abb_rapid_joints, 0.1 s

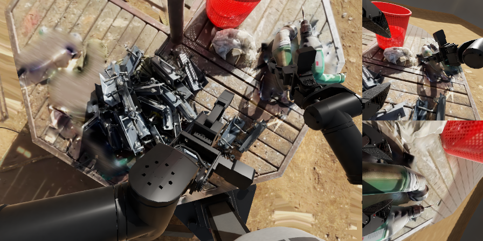R joints -5 -21 11 -80 -15 30 -19, 525 -395 49, 72 -32 -62, -11 -93 34, 80. L joints 88 137 52 -135 17 37 11, 367 -41 259, 41 -68 -61, -61 28 -74, 92. Camera 343 116 752, 3 -4 -100, -24 -97 3
T_ROB_R: MoveAbsJ [-5.2,-21.0,10.9,-79.9,-14.7,30.3,-18.9], vmax, fine, tool0;
T_ROB_R: g_MoveTo 80.4;
T_ROB_L: MoveAbsJ [87.9,136.6,52.4,-135.0,17.5,36.6,11.3], vmax, fine, tool0;
T_ROB_L: g_MoveTo 92.4;

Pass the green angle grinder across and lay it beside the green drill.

T_ROB_R: MoveAbsJ [-2.0,-21.9,9.9,-88.1,-16.8,37.8,-20.2], vmax, fine, tool0;
T_ROB_R: g_MoveTo 81.7;
T_ROB_L: g_MoveTo 92.2;
